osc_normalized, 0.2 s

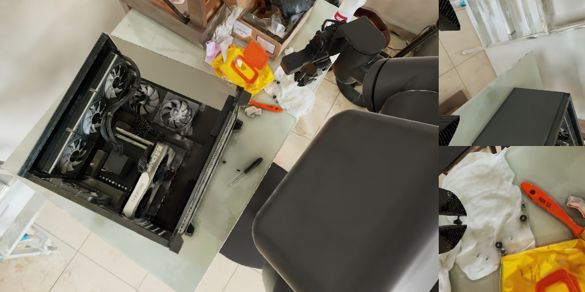R 148 -451 44, 2 5 -100, 85 -52 -1, 12. L 268 546 265, 71 -41 -58, -50 -87 0, 105. Camera 168 48 897, 11 -17 -98, -84 -54 0

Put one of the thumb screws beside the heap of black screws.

[0.000, 0.001, 0.002, 0.000, 0.000, 0.000, 1.00, 0.000, 0.000, 0.000, 0.000, 0.000, 0.000, -1.00]
